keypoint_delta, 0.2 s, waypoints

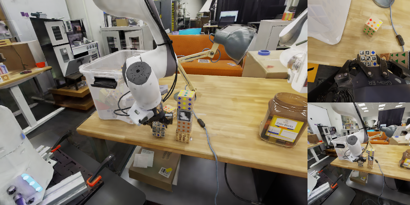R 1 434 551, 14 88 44, 99 -9 -14, 62. Camera 486, -3 49 87, 100 5 0

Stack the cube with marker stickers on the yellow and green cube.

R488437472537496496459505506
